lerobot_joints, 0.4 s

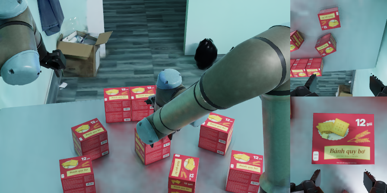R joints -54 -106 -127 -30 89 193, 479 -128 129, 13 5 -99, 40 -92 0, 73. L joints -76 -54 -113 -77 83 14, 367 220 522, 45 0 -89, 1 100 0, 88. Camera -516 -15 1137, 78 -4 -62, -6 -100 0
{"right_j1.pos": -54.3, "right_j2.pos": -105.9, "right_j3.pos": -126.8, "right_j4.pos": -30.2, "right_j5.pos": 88.6, "right_j6.pos": 193.1, "right_grip.pos": 83, "left_j1.pos": -76.2, "left_j2.pos": -53.9, "left_j3.pos": -113.0, "left_j4.pos": -77.0, "left_j5.pos": 83.2, "left_j6.pos": 13.5, "left_grip.pos": 100}

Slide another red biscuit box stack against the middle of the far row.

{"right_j1.pos": -54.4, "right_j2.pos": -118.5, "right_j3.pos": -128.8, "right_j4.pos": -15.8, "right_j5.pos": 88.7, "right_j6.pos": 193.0, "right_grip.pos": 84, "left_j1.pos": -76.2, "left_j2.pos": -53.9, "left_j3.pos": -113.0, "left_j4.pos": -77.0, "left_j5.pos": 83.2, "left_j6.pos": 13.5, "left_grip.pos": 100}
